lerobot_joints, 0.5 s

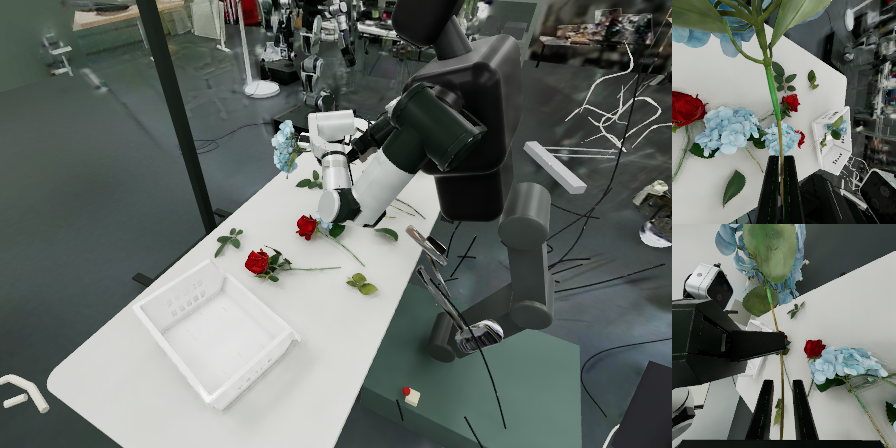R joints -41 -70 61 -127 -173 -19 -153, 325 -59 271, 51 72 -46, 24 -64 -73, 19. L joints -46 21 -27 -113 36 82 23, 373 -38 285, 33 -54 -77, 11 -79 60, 3. Camera -157 845 880, 38 -65 -66, -87 -50 -1
{"right_j1.pos": -41.0, "right_j2.pos": -70.4, "right_j3.pos": 61.1, "right_j4.pos": -127.5, "right_j5.pos": -172.9, "right_j6.pos": -18.7, "right_j7.pos": -153.1, "right_grip.pos": 21, "left_j1.pos": -45.9, "left_j2.pos": 20.7, "left_j3.pos": -26.8, "left_j4.pos": -113.1, "left_j5.pos": 36.4, "left_j6.pos": 81.9, "left_j7.pos": 23.1, "left_grip.pos": 3}

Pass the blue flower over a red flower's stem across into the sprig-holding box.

{"right_j1.pos": -41.1, "right_j2.pos": -70.4, "right_j3.pos": 61.1, "right_j4.pos": -127.5, "right_j5.pos": -173.0, "right_j6.pos": -18.7, "right_j7.pos": -153.1, "right_grip.pos": 0, "left_j1.pos": -45.9, "left_j2.pos": 20.9, "left_j3.pos": -26.4, "left_j4.pos": -114.0, "left_j5.pos": 36.6, "left_j6.pos": 82.6, "left_j7.pos": 22.9, "left_grip.pos": 36}
